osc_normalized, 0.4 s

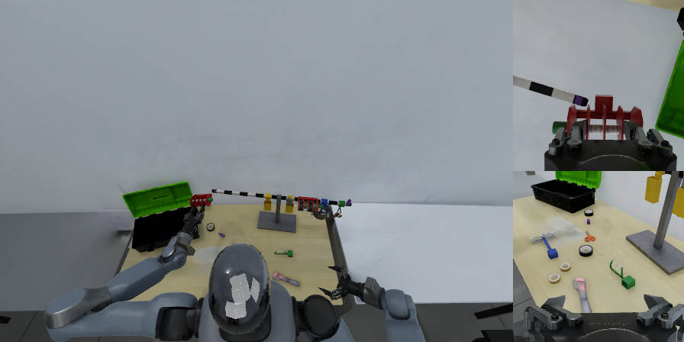R 184 -321 202, 47 67 -57, 82 -58 0, 103. L 525 279 286, 98 -17 -11, 13 95 -28, 50. Camera -111 -51 1242, 68 2 -74, 0 -100 -3

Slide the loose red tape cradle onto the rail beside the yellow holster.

[0.000, 0.000, 0.000, 0.000, 0.000, 0.000, -1.00, 0.082, -0.015, 0.020, 0.192, -0.113, 0.018, 0.85]
